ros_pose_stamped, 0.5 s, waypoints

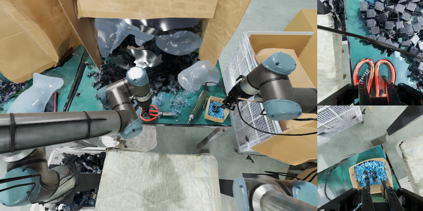R 384 -310 123, 6 13 -99, -91 42 0, 27. L 374 80 36, 0 -4 -100, 100 -7 0, 36. Camera 57 -7 745, 45 4 -89, 4 -100 -2
right_pose: {position: {x: 0.3837, y: -0.3097, z: 0.1232}, orientation: {x: -0.536, y: 0.842, z: 0.038, w: 0.060}}
right_gripper: {position: 0.0273}
left_pose: {position: {x: 0.3741, y: 0.0799, z: 0.0360}, orientation: {x: 0.730, y: 0.683, z: -0.016, w: 0.014}}
left_gripper: {position: 0.0356}

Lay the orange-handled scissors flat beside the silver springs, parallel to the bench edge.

right_gripper: {position: 0.0276}
left_pose: {position: {x: 0.3747, y: 0.0455, z: 0.1492}, orientation: {x: 0.730, y: 0.683, z: -0.017, w: 0.016}}
left_gripper: {position: 0.0359}
